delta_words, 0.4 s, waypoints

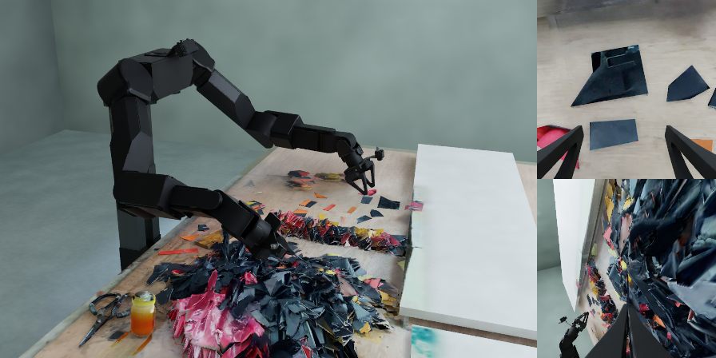R 51 680 1364, 71 63 30, -59 77 -24, 1. L 334 760 1997, 46 86 -23, -43 -1 -90, 79. Camera 812, 0 34 94, 100 0 0

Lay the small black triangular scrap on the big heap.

R left 14 down 9 near 37 cw 2 tipleft 1 close 1 L right 4 down 18 away 9 tipaway 1 ccw 3 tipleft 1 open 2
